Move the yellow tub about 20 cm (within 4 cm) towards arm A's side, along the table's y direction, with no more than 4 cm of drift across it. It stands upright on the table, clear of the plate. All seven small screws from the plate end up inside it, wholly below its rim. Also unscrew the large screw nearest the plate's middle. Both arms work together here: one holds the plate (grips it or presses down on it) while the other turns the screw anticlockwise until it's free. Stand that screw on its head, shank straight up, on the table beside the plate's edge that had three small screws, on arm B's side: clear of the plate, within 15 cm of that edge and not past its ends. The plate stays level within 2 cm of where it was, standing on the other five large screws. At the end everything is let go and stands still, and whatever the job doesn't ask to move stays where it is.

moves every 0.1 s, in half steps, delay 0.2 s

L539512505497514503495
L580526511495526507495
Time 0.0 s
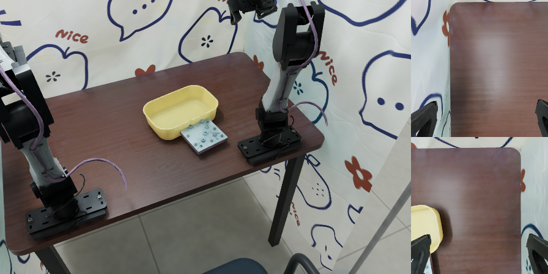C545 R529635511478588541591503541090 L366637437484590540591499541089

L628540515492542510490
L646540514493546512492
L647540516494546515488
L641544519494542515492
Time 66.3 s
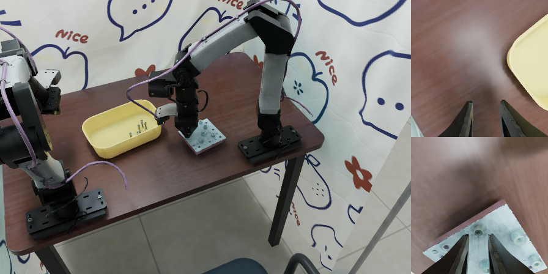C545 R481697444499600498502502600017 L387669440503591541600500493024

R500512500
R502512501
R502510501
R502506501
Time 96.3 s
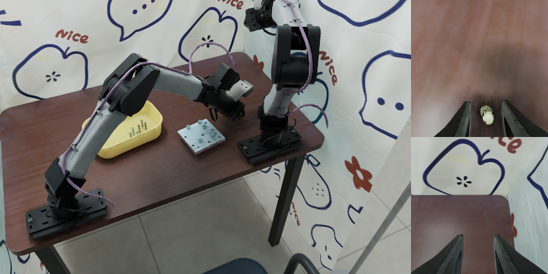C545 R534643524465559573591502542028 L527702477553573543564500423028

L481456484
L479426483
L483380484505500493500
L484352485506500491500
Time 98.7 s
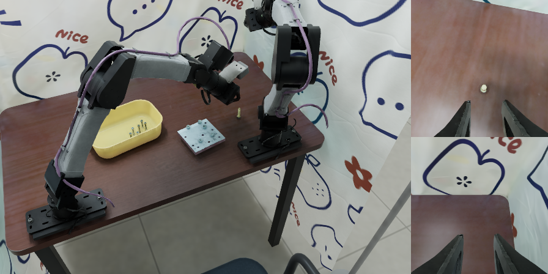C545 R534643524465559573591502542028 L521680472553572544564500423028

L500510500
L501510498
L500508500
L500508500
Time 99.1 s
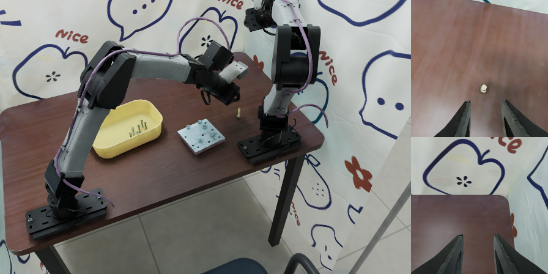C545 R534643524465559573591502542028 L521681472553572544564500423028

L500508500
L500508500
hold
hold
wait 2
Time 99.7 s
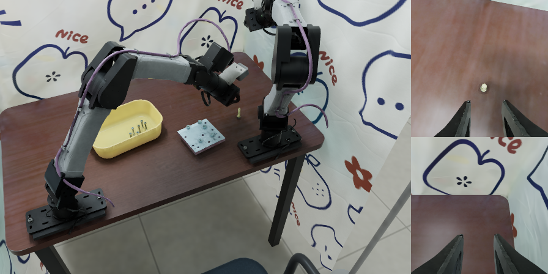C545 R534643524465559573591502542028 L521682472553573544564500423028

hold
hold
hold
hold
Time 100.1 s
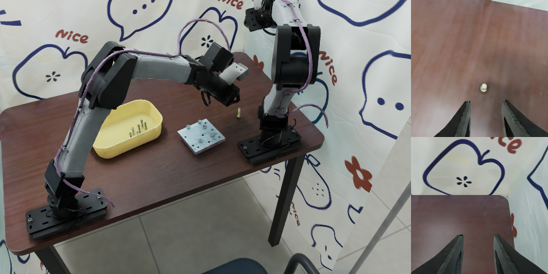C545 R534643524465559573591502542028 L521682472553573544564500423028

hold
hold
hold
hold
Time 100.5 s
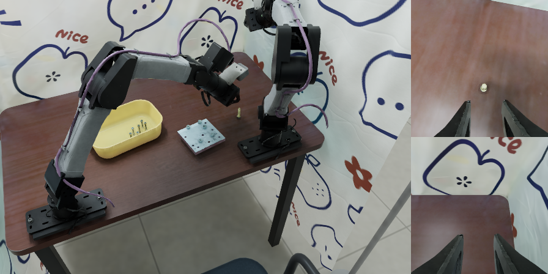C545 R534643524465559573591502542028 L521682472553573544564500423028

hold
hold
hold
hold
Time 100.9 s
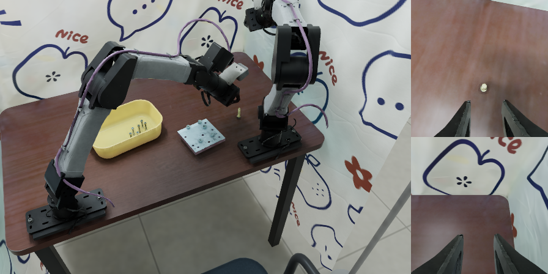C545 R534643524465559573591502542028 L521682472553573544564500423028

done
